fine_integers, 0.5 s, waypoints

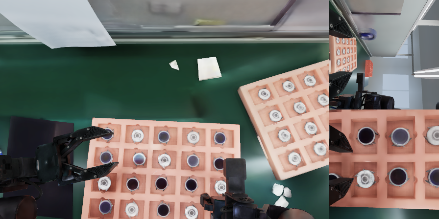R 79 -162 69, 6 -1 -100, -7 -100 0, 48. L 218 111 285, 21 -97 10, -98 -21 0, 63. Camera 179 5 785, 24 -2 -97, -2 -100 2
7893,-16182,6885,31325,-1087,948,4765,21822,11124,28478,12794,-10325,14193,6335

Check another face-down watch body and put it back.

3113,-9529,5723,31411,-1141,893,4724,21816,11126,28466,12795,-10336,14185,6269
